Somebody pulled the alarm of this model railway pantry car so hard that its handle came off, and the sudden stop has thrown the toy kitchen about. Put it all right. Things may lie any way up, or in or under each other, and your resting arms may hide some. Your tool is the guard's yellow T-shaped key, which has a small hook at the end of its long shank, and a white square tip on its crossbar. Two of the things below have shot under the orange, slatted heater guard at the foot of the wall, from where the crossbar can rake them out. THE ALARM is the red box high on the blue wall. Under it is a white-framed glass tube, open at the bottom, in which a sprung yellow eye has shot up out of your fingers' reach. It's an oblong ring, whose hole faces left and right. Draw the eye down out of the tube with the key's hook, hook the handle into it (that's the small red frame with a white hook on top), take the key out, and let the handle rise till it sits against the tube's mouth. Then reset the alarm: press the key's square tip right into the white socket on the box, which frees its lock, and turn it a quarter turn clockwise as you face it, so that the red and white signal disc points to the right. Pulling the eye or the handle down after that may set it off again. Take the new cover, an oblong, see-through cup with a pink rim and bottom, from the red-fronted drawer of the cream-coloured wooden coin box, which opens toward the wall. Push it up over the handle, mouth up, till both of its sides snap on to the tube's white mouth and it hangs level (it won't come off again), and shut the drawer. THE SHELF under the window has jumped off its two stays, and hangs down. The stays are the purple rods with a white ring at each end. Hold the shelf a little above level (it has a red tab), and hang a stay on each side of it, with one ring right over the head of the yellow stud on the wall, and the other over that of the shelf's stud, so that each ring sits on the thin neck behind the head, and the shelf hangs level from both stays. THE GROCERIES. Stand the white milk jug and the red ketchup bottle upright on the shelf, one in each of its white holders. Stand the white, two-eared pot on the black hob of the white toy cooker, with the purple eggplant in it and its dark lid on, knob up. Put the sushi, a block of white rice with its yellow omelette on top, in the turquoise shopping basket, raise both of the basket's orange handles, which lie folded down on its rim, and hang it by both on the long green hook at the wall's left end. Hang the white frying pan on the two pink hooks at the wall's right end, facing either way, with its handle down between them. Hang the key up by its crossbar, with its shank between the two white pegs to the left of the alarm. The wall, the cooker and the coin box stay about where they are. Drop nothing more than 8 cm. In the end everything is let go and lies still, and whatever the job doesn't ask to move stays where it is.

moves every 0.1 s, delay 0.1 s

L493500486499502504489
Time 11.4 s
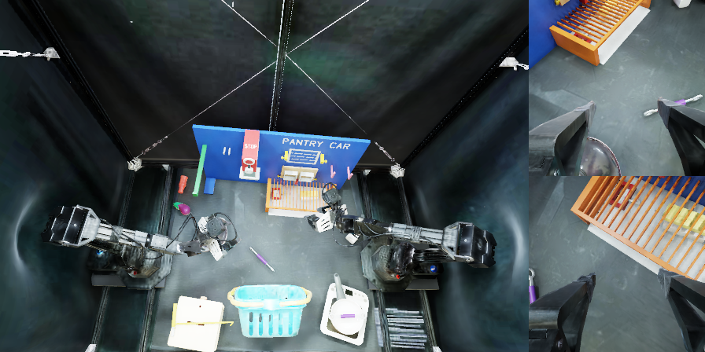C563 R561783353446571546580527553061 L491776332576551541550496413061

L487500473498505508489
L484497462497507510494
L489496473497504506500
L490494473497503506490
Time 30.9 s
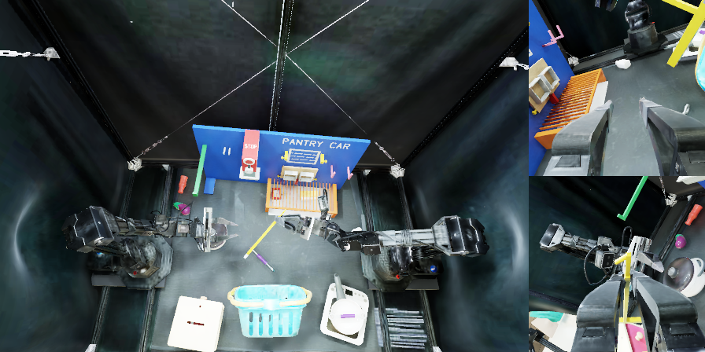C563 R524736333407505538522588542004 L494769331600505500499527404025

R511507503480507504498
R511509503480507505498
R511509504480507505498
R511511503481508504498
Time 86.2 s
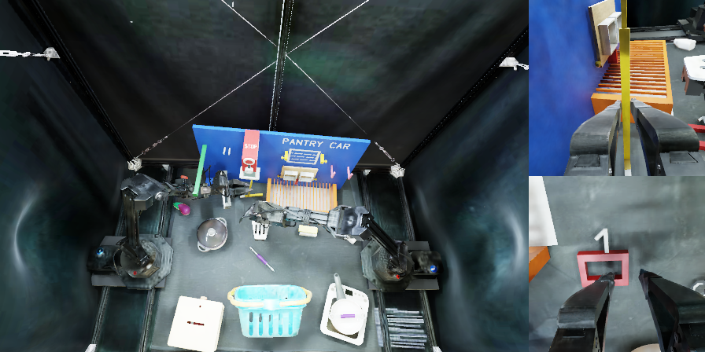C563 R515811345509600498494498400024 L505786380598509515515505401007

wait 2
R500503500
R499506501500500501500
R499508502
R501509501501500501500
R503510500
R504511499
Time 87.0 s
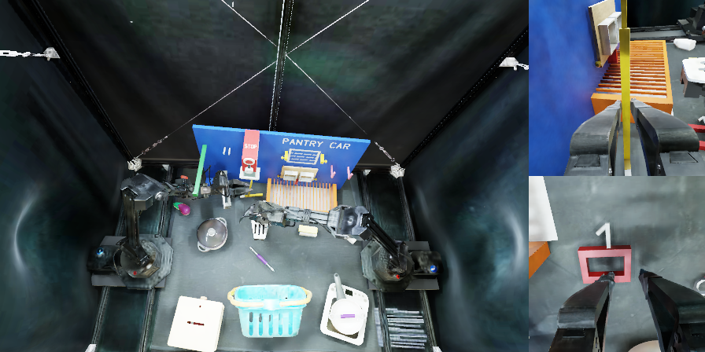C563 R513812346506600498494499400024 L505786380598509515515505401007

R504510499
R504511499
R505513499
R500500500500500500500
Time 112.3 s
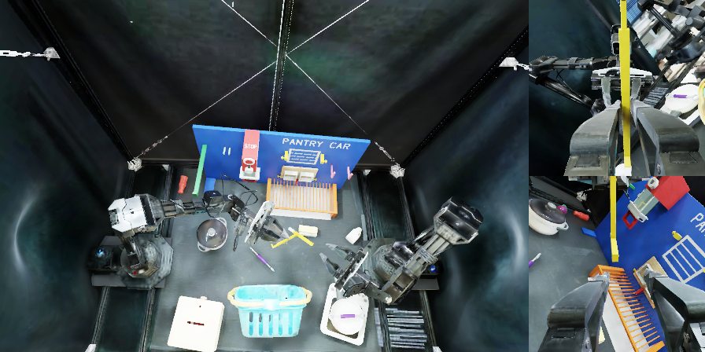C563 R563751312421506561543434562034 L535738314579488440460564434007

L509497494501504499493
L508498494501504500493
L508497494501504500493
L508497495501503499493
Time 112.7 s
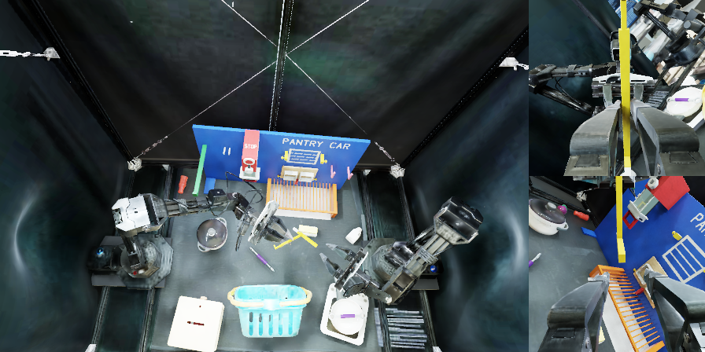C563 R563751312421506561543434562034 L537736313577489437458566437007

L507499496
L505502497
L503502497
L502503497
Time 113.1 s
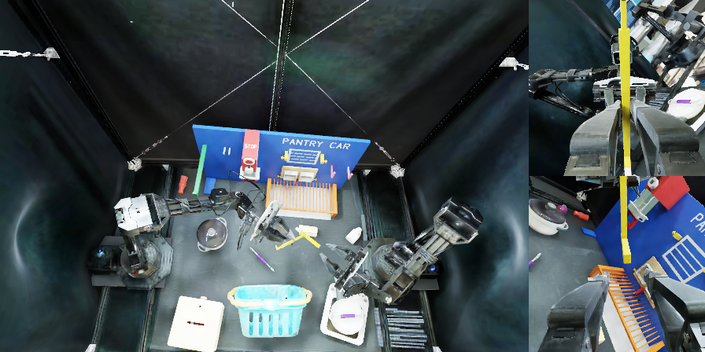C563 R563751312421506561543434562034 L538735312576489436458567439007

L502503497
L503502497
L502502498
hold
hold
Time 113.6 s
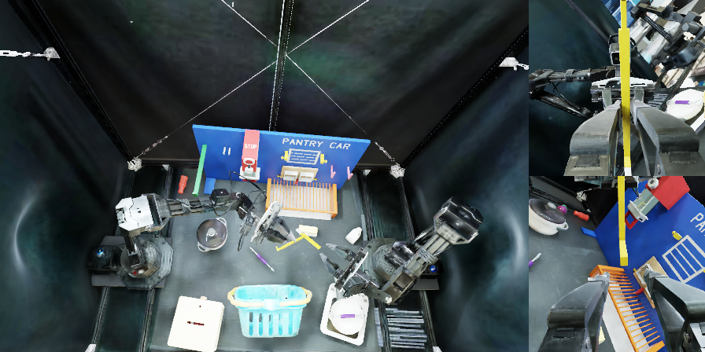C563 R563751312421506561543434562034 L539735312575489435457566439007

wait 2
R493501504500501498500
R488501507499502498500
R485500509499503498500
R486499508499503498500
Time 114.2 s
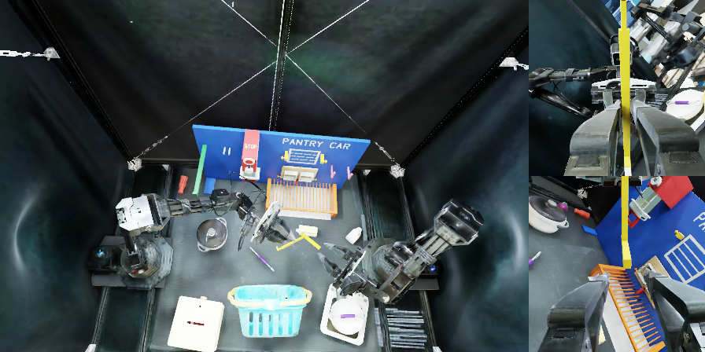C563 R561753313422508562542433561034 L539736312575489435457566438007

R488498506
R491497504
R492497504
R492497504
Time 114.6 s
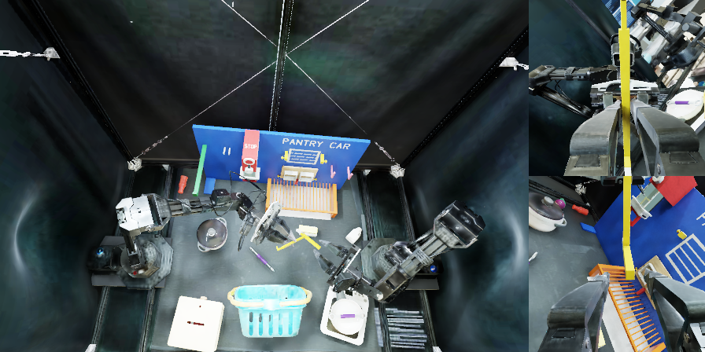C563 R558753315423510563542433561034 L539736312575489435457566438007

R492497505
R492497506
R494498504
R496497502
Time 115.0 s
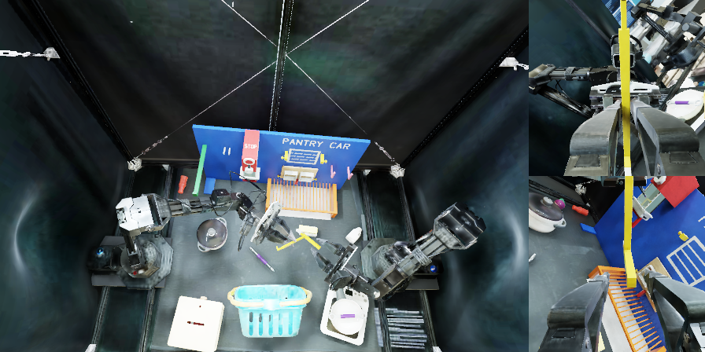C563 R556753317423510563542433561034 L539736312575489435457566438007

R497497501
R497497500
R498497501
R498496501499501500467
R498497501499501500467
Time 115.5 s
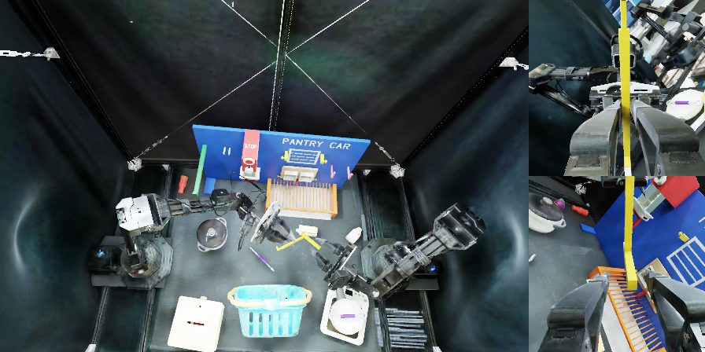C563 R555753317423510563542433561020 L539736312575489435457566438007

R499498501499501500481
R500499500500500500494
R500499500500500500494
R500499500500500500494
R500499500
R500499500
R500499500
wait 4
L500500500501500500519
L500500499501500500519
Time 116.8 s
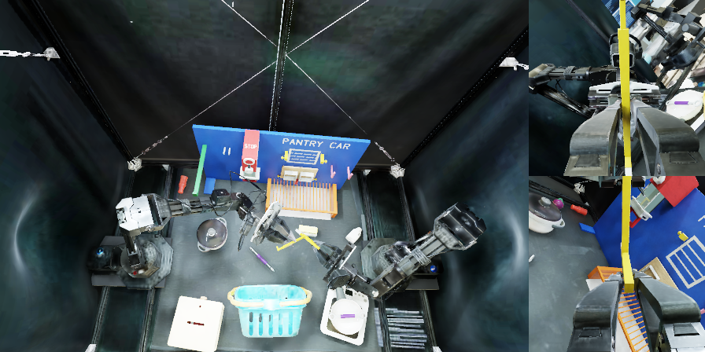C563 R555753317424510564542433561007 L539736312575489435457566438010

L500500500500500500515
hold
hold
hold
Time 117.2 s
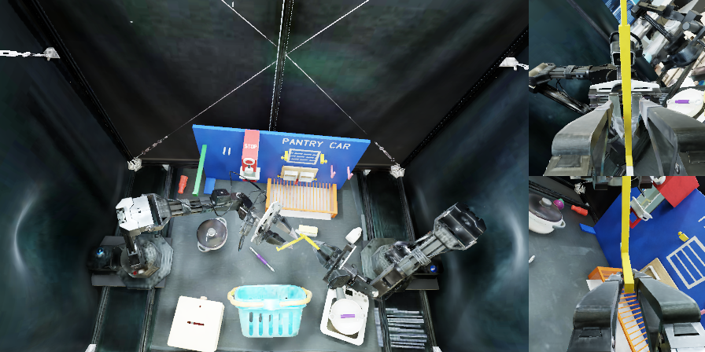C563 R555752317424510564542433561007 L539736312576489435457566438025

hold
L487500507
L474501514
L464501520
L464496506
L466492486
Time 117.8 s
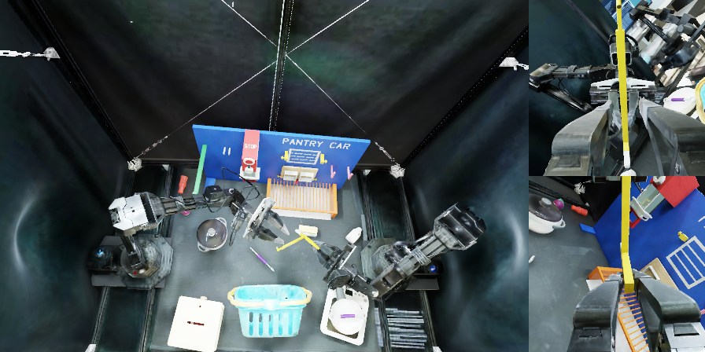C563 R555752317424510564542433561007 L531735316575488435458566438025

L468489472
L478493477
R491497504502503497494 L478494477
R483494507504507493494 L475493476
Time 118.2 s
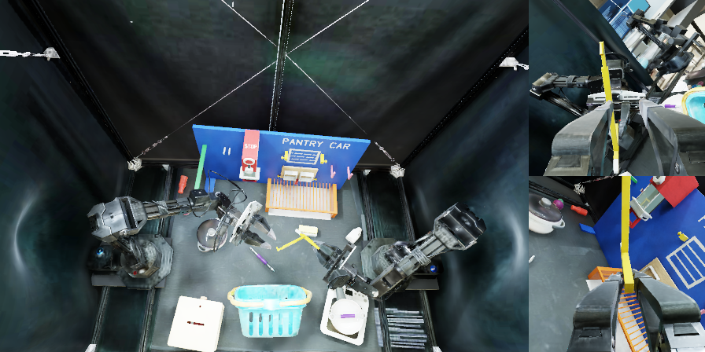C563 R555752317424510564542432560007 L521731309575488435458567439025

R477492510505509491494 L471491472
R483494507503507494494 L479495478
R482494507503506494494 L478496480499501503500
R479493507504507493494 L474494480499500503500
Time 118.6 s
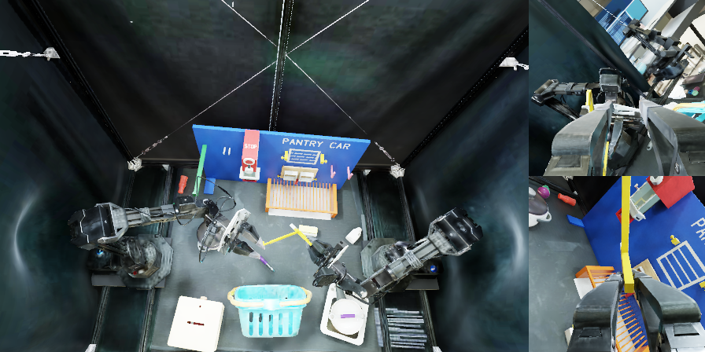C563 R548750320432513572541425552007 L512726301575488435458568439025

R476491510505509492494 L469492476
R482494508503507494494 L477497482
R482493508503507494494 L477497484499500503500
R479492508504508492494 L473496485498500503500
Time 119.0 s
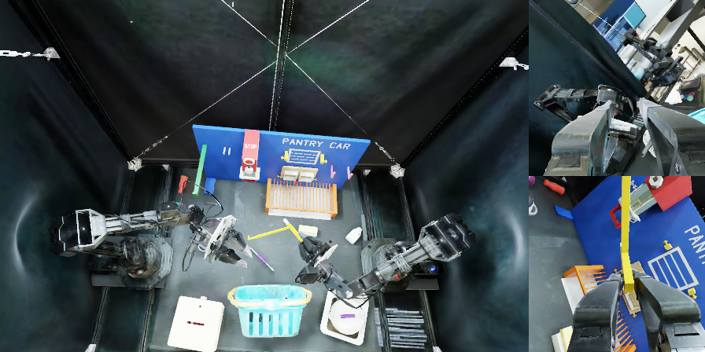C563 R542748323439514578538419545007 L504722295575488435459568440025

R476490511505510492494 L467493483499501503500
R483493509503507495494 L477498487499501503500
R483492509503507495494 L477498491499500503500
R480490509504508493494 L473497492499500504500
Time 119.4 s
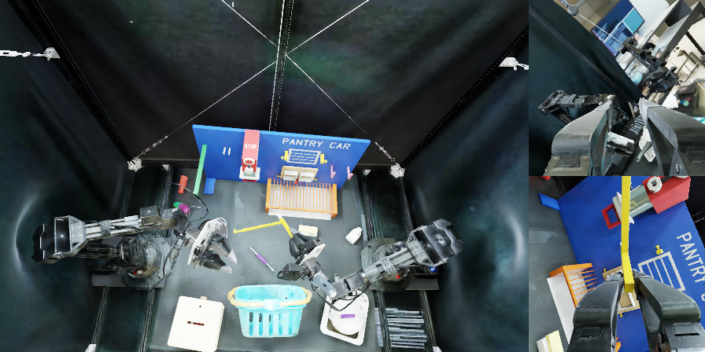C563 R535745326448515584534413536007 L493716290575487435459568440025

R476488510505509492494 L467493493499500503500
R483491508503507495494 L477498496499499503500
R483491509503507495494 L478498499499499503500
R480490509504508494494 L474496501499499504500
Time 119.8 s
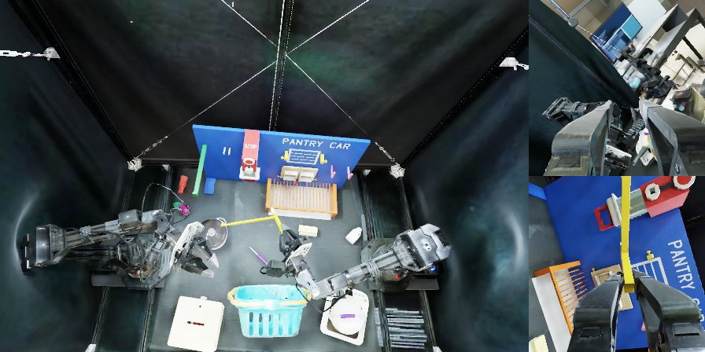C563 R527743329458514590527408527007 L481711286574487434459568440025

R477488511505509492494 L470493502499499504500
R484490509503507495494 L480499503499499504500
R479487510504509494494 L493504503499499504500
R472485512506511491494 L503508504499499504500
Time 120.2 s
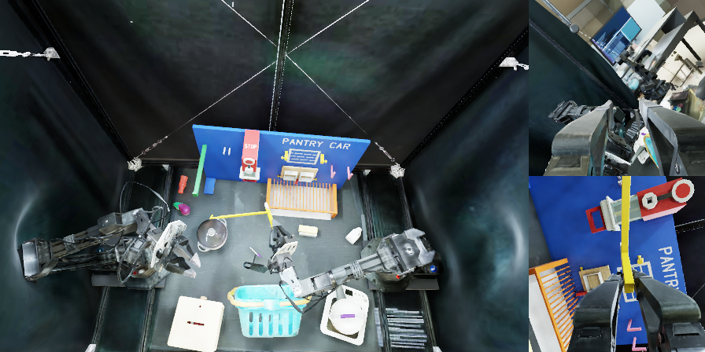C563 R520740332469512594520404519007 L471706286574487434459569440025

R478487511505509493494 L506508504499499504500
R477485513505510494494 L506508504498499504500
R472481514507511492494 L506507504498499503500
R477484511506509494494 L507507504498499503500
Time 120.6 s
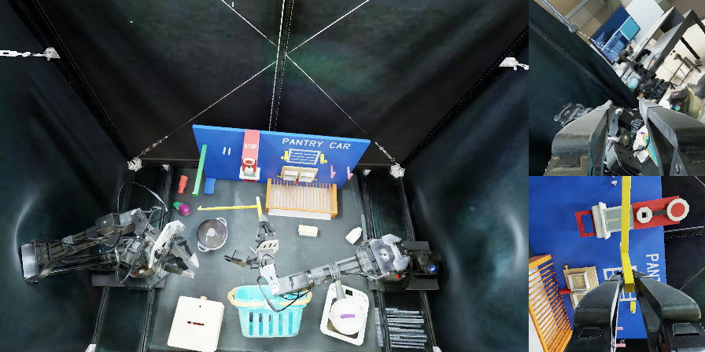C563 R511738335481508598510401510007 L471707285574488434459569441025

R481483513505508495494 L506507504498499503500
R482483512505508495494 L505506503498500503500
R482482511505508496494 L502503501
R486484510504506498494
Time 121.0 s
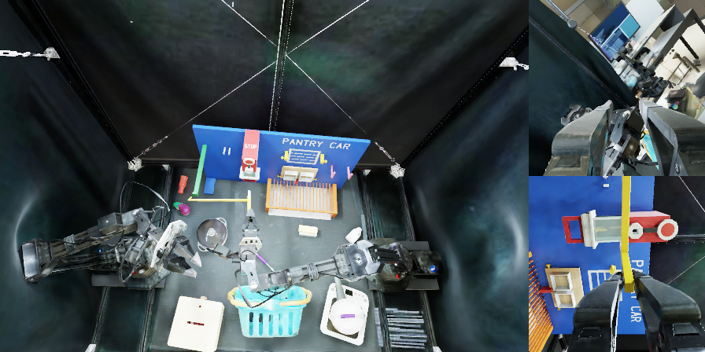C563 R502735339493502600498400502007 L473708286575489435457567439025

R493485511503504500494
R499486512
R501487512
R502488512
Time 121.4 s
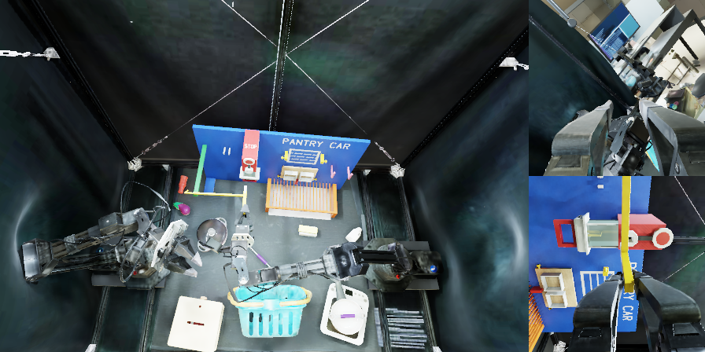C563 R500734343497500600496400500007 L472708286575489435457566439025

R501487510
R501488510
R501488510
R502488507
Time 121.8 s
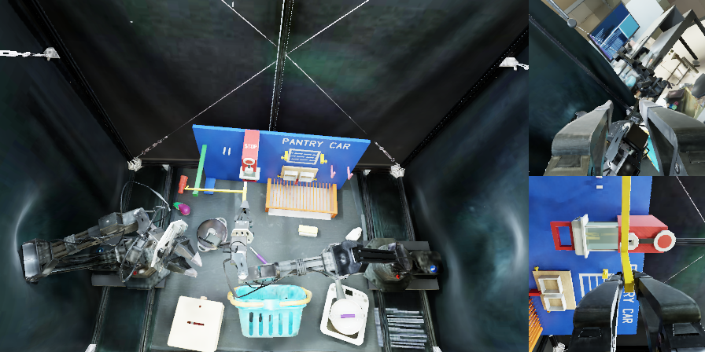C563 R499734345497500600496400500007 L472708286575489434457566439025

R502488504
R502488502
R502488501
R502488501
R502488501
R503488501
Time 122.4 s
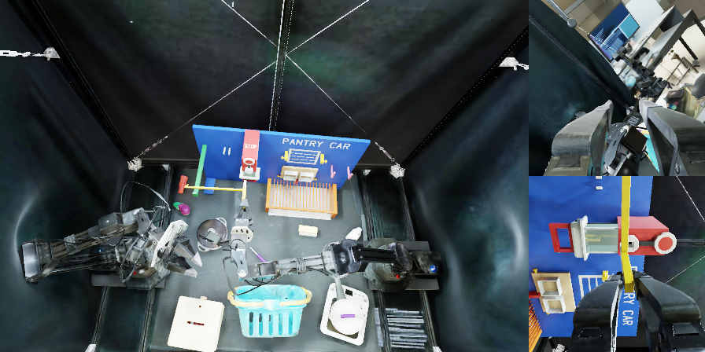C563 R499734346497500600496400500007 L472708286575489434457566439025

R503490501
R503492501
R502495501
R501498501
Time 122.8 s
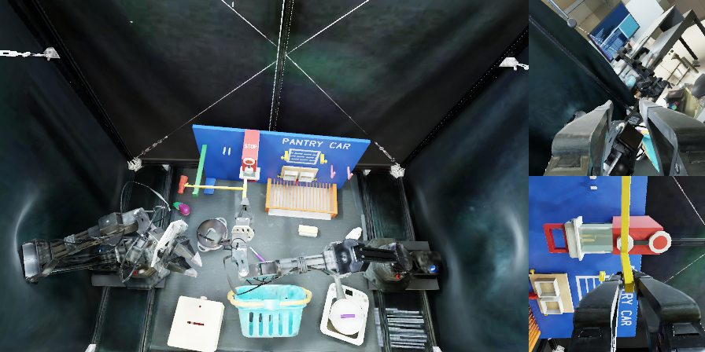C563 R500732346497500600497400500007 L472708286575489434457566439025

hold
hold
hold
hold
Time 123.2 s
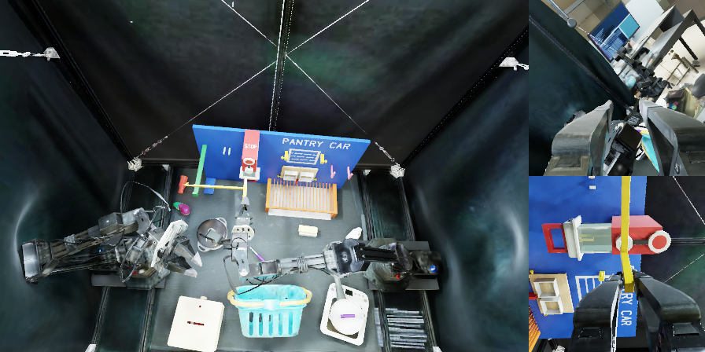C563 R500732347497500600497400500007 L472708286575489434457566439025

R501499504500501499494
R502498507501502499494
R503498509
R504499509
R503499507500502500494
R503499507
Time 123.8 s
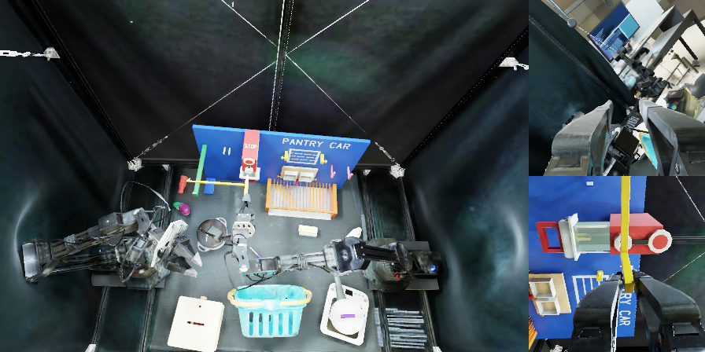C563 R501731350499499600497400499007 L472708286575489434457566439025

R502500505
R501500503
hold
hold
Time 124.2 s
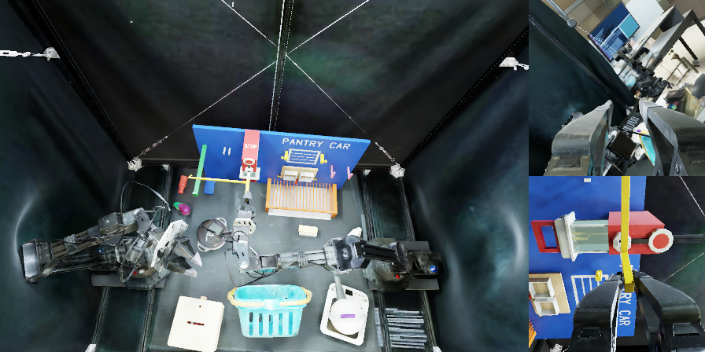C563 R502731352500499600497400499007 L472708286575489434457566439025

hold
R500500500501500500494
R499500500
R499501503
R500501505
R501501508501501500494
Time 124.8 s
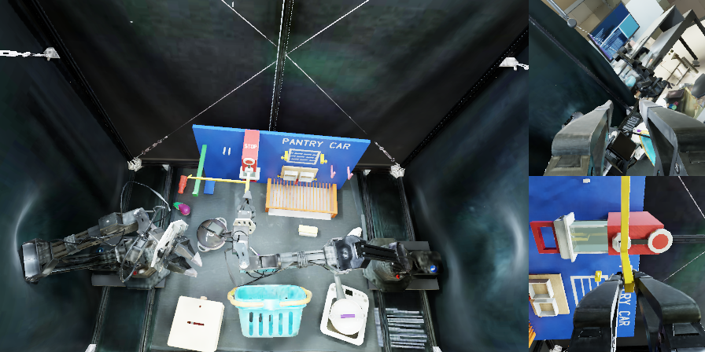C563 R501731352500498600497400498007 L472708286575489434457566439025

R502500510
R503500512
R503500513500502500494
R504500514
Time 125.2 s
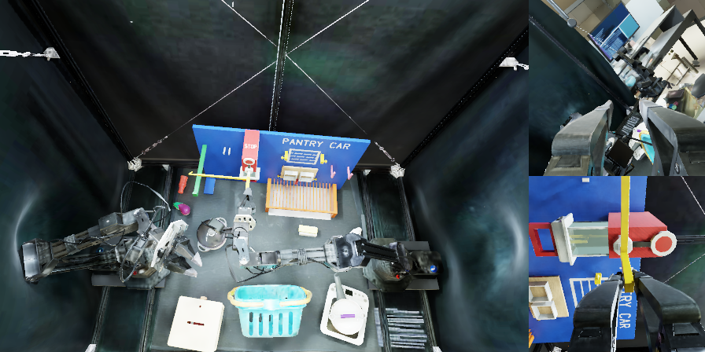C563 R502731355500498600497400498007 L472708286575489434457566439025

R505500516500503500494
R505499515
R506499516500503500494
R507499517500504500494
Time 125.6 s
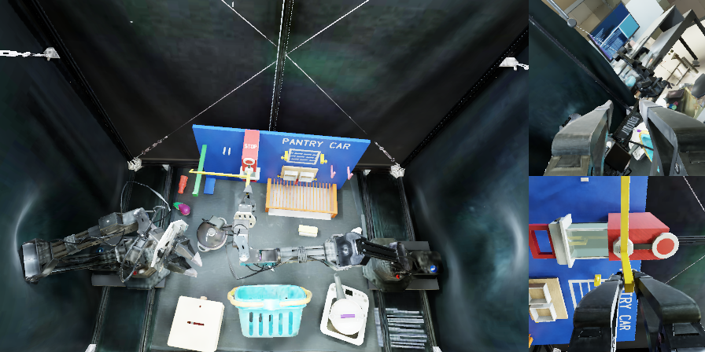C563 R502731357501498600497400498007 L472708286575489434457566439025

R508500520500504500494
R508500519500504500494
R509500522500505500494
R510500525500505500494
R511500528500506500494
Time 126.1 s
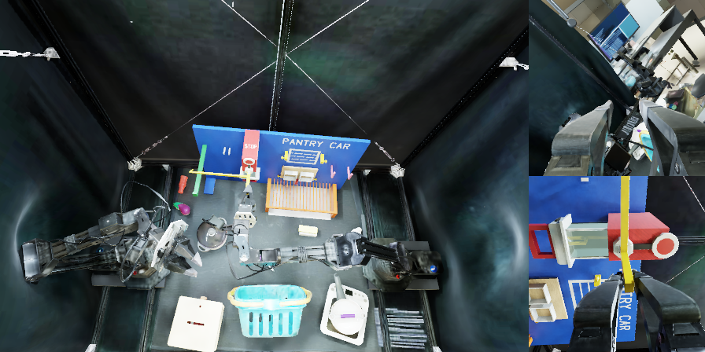C563 R502731357500497600497400497007 L472708286575489434457566439025

R511500529500506500494
R511500528500506500494
R511500528500506500494
R511500528500506500494
R511500528500506500494
R511500528500506500494
R511500528500506500494
R511500528500506500494
R511500528500506500494
R511500528500506500494
R511499528500506500494
R511500527501506508494
R510500527502506516494
R510501527502506520494
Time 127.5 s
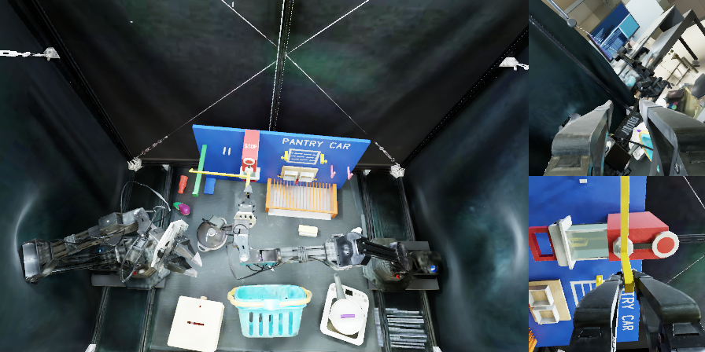C563 R502731357500497600506400497007 L472708286575489434457566439025

R510501526503506521494
R509502526503506521494
R510501525504506522494
R509502525504506521494
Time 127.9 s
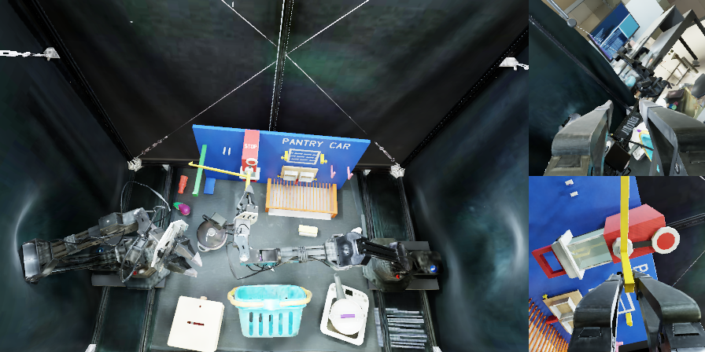C563 R502731357501497600534406497007 L472708286575489434457566439025

R509502525504506521494
R509502525504507521494
R509502525504507521494
R509502525504507521494
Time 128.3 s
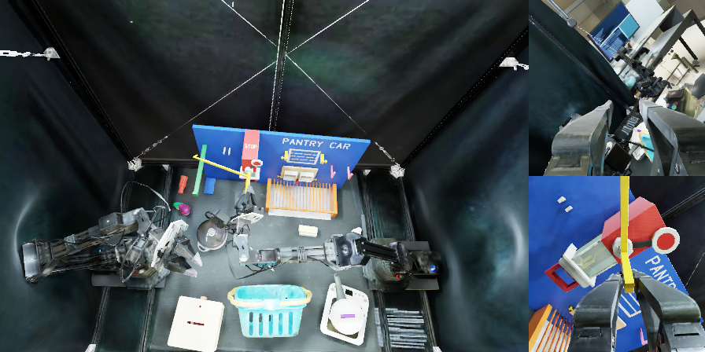C563 R502731357502495600558419495007 L473708286575489434457566439025

R509502525504507521494
R509502526504507521494
R509502526504507521494
R509502526504507521494
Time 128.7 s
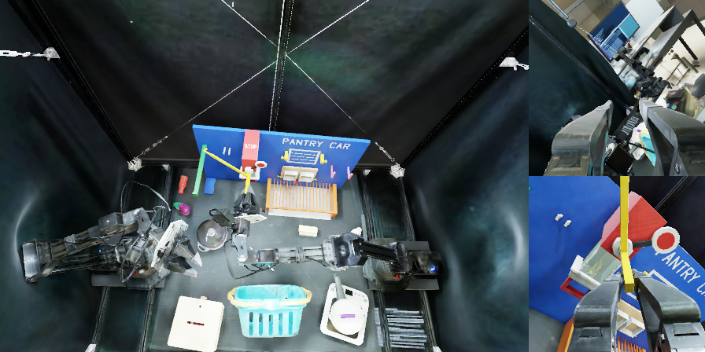C563 R501731357504495600578438493007 L473708286575489434457566439025

R509503525504507521494
R509503525504507521494
R509503525504507521494
R509503526504507521494
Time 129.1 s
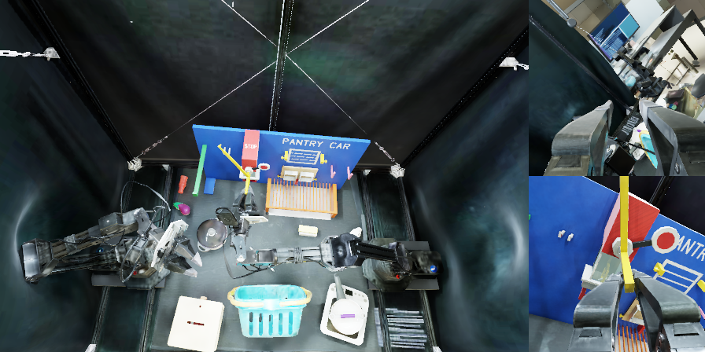C563 R501731357506494600591459492007 L473708286575489434457566439025

R509502526504507520494
R509502526504507520494
R509503525504507521494
R509502526504507521494
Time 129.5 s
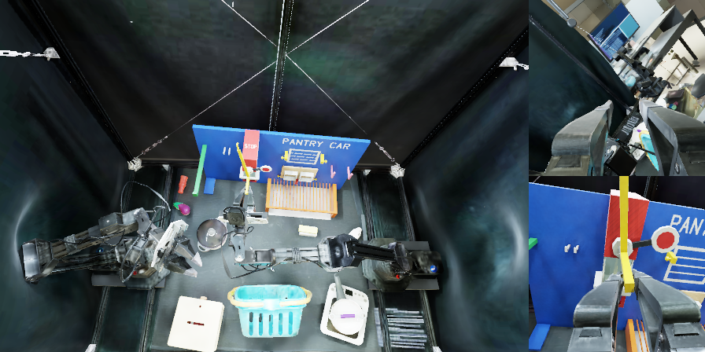C563 R501731357509495599599489490007 L473708286575489434457566439025

R509503526504507520494
R509502526504507520494
R509502526504507520494
R509503525503506513494
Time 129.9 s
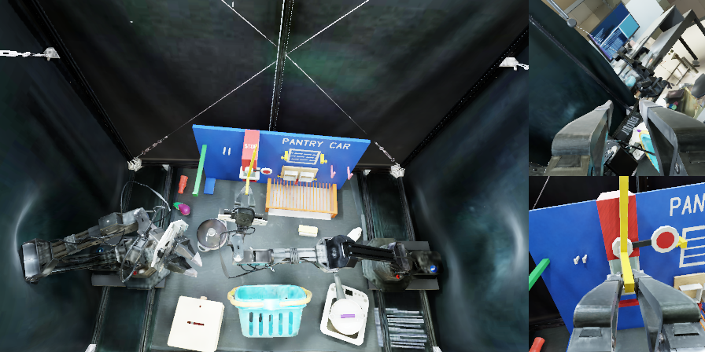C563 R501732357511495599599513490007 L473708286575489434457566439025

R509502526502506505494
R500500500500500500494
R500500500500500500494
R501500502
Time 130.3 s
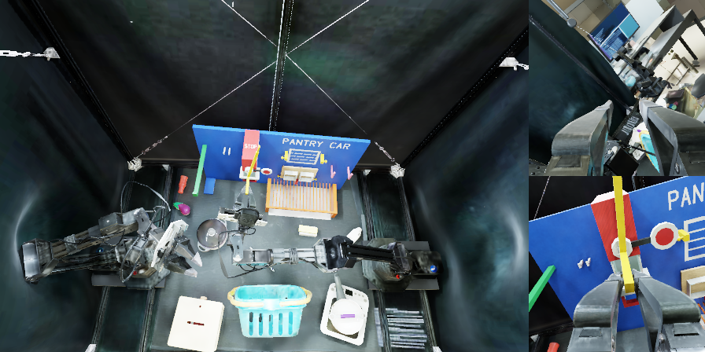C563 R501732357512495599597521489007 L473708286575489434457566439025

R501500502
R501500502499501493494
R501500502499501486494
R501500497499500489494
R499500493500500494494
R499500489500500497494
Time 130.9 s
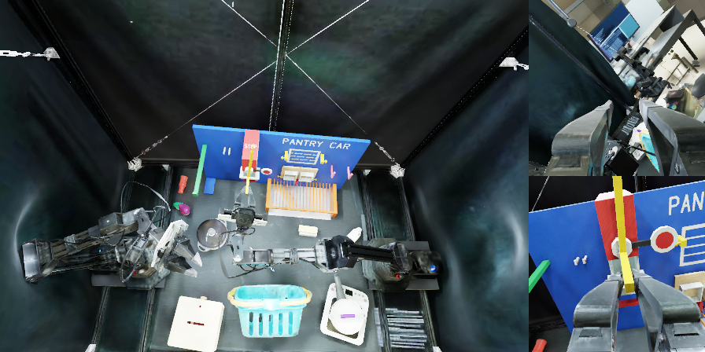C563 R501731356511495599599511489007 L473708286575489434457566439025

R499500488
R498502487
R498503486
R498504483
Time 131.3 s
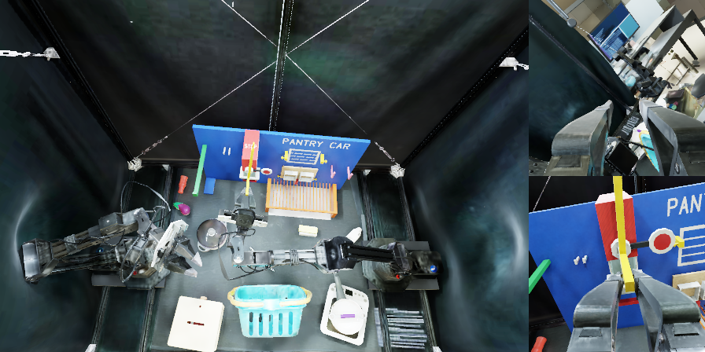C563 R501730355511496599599511489007 L473708286575489434457566439025

R498504482
R497505483
R497507488501499497494
R496509492500499497494
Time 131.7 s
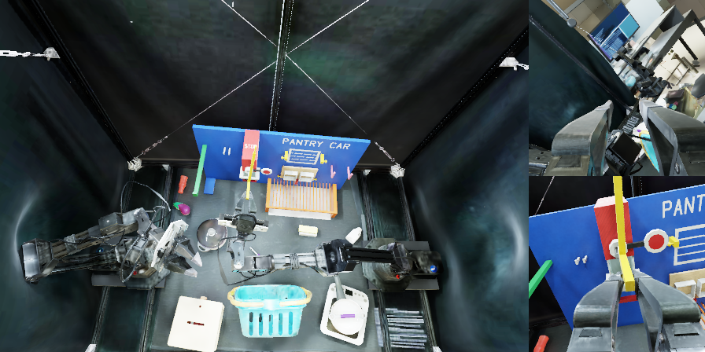C563 R501730351512495599599512489007 L473708286575489434457566439025

R496508494500499497494
R498504495
R498504495
R498504495
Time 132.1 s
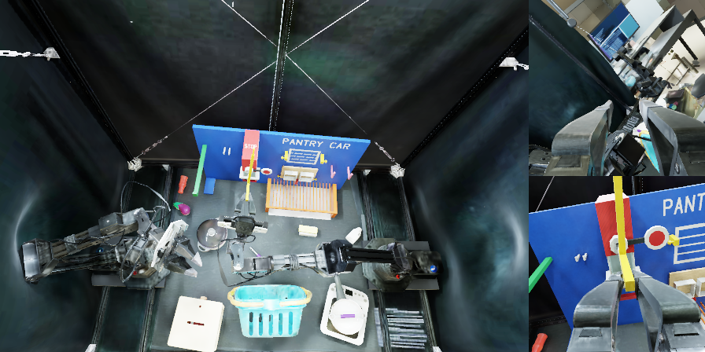C563 R501731351512494599599511489007 L473708286575489434457566439025

R498503496
R498503497
R499503499
R499502500
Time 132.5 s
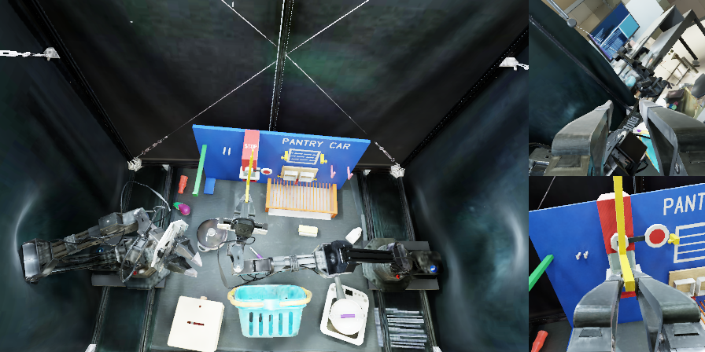C563 R501731349511494599599510490007 L473708286575489434457566439025

R499502500
R499502500
R499502500
R499502500
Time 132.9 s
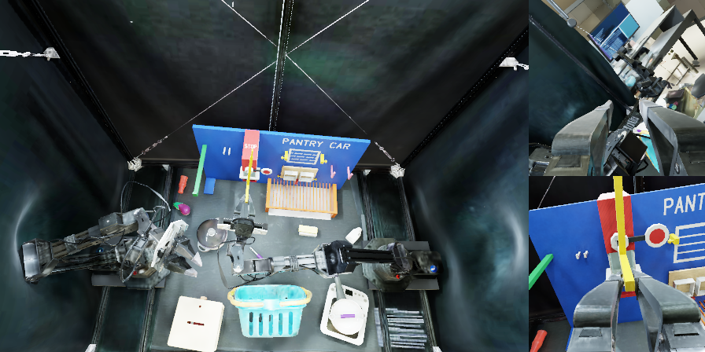C563 R501731349511495599599510490007 L473708286575489434457566439025

hold
hold
hold
hold
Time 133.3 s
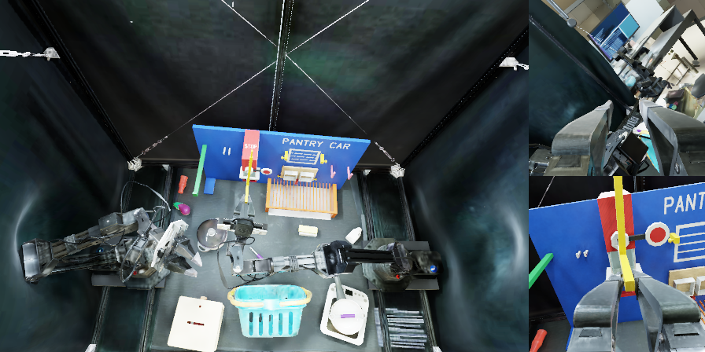C563 R501731349511495599599510490007 L473708286575489434457566439025

R504501486
R508504472499499500494
R515505469491498498494
R522502472484498497494
R525501482481499497494 L510508509505496497500
